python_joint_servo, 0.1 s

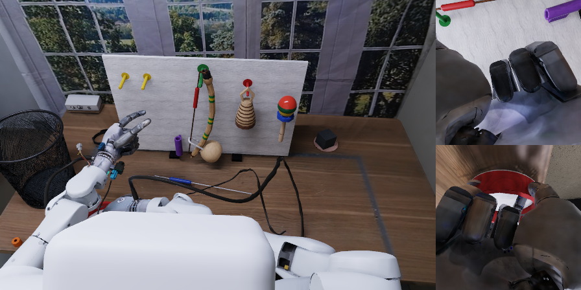R joints -25 -12 -72 -95 -45 -10 28, 359 278 61, -20 27 -94, -79 -62 -1, 5, tips -38 -161 222, -37 -173 222, -17 -149 123, 4 -150 118, 19 -160 112. L joints 57 43 12 -107 -45 1 9, 624 176 281, 37 -93 8, 84 29 -46, 94, tips -82 106 223, -87 221 220, -34 144 125, -13 145 122, 3 153 114. Camera -144 -37 954, 71 0 -71, 0 -100 0
right.servo_j([-0.428, -0.204, -1.248, -1.660, -0.782, -0.179, 0.496])
right.gripper.move(0.005)
right.move_thumb(-0.038, -0.161, 0.222)
right.move_index(-0.037, -0.173, 0.222)
right.move_middle(-0.017, -0.149, 0.123)
right.move_ring(0.004, -0.150, 0.118)
right.move_little(0.019, -0.160, 0.112)
left.servo_j([1.003, 0.756, 0.212, -1.860, -0.793, 0.017, 0.163])
left.gripper.move(0.094)
left.move_thumb(-0.082, 0.106, 0.223)
left.move_index(-0.087, 0.221, 0.220)
left.move_middle(-0.034, 0.144, 0.125)
left.move_ring(-0.013, 0.145, 0.122)
left.move_little(0.003, 0.153, 0.114)

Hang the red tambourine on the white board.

right.servo_j([-0.428, -0.204, -1.245, -1.663, -0.781, -0.182, 0.496])
right.gripper.move(0.000)
right.move_index(-0.037, -0.173, 0.221)
